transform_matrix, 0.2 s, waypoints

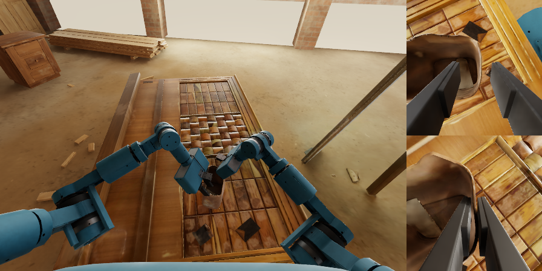R 585 -71 204, 25 43 -87, 85 -52 -1, 6. L 470 -17 235, -14 -48 -87, -94 34 -4, 33. Base. Camera 60 1 891, 74 0 -68, 0 -100 1
right matrix: 0.455 0.853 0.255 0.585 0.740 -0.522 0.425 -0.071 0.496 -0.005 -0.869 0.204; gripper: 0.006
left matrix: -0.315 -0.939 -0.141 0.470 -0.810 0.343 -0.476 -0.017 0.495 -0.036 -0.868 0.235; gripper: 0.033
base: 0.000 0.000 0.000

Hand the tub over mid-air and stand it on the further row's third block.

right matrix: 0.451 0.852 0.267 0.589 0.735 -0.524 0.430 -0.070 0.506 0.003 -0.863 0.209; gripper: 0.000
left matrix: -0.317 -0.938 -0.137 0.472 -0.809 0.343 -0.477 -0.015 0.495 -0.040 -0.868 0.240; gripper: 0.032
base: 0.000 0.000 -0.001
